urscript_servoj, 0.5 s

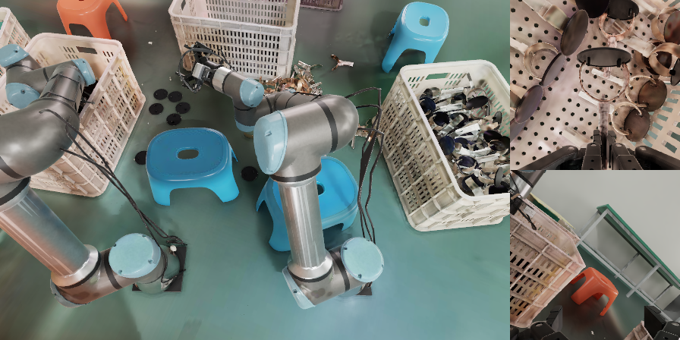R joints 112 -55 96 -214 -58 -227, 620 239 330, 59 80 -11, 64 -37 67, 87. L joints 114 -70 94 -112 -100 182, 505 629 143, 3 -17 -98, 38 -91 17, 9. Camera -177 -20 1017, 48 1 -88, 2 -100 0
servoj([1.9506, -0.9594, 1.6766, -3.7303, -1.0164, -3.9559]) # right
rq_move(2) # right
servoj([1.9955, -1.2158, 1.6381, -1.9507, -1.7419, 3.1766]) # left
rq_move(229) # left

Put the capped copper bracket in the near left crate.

servoj([1.9543, -0.9520, 1.6660, -3.7141, -1.0212, -3.9493]) # right
rq_move(0) # right
servoj([1.9955, -1.2112, 1.6393, -1.9533, -1.7419, 3.1769]) # left
rq_move(255) # left
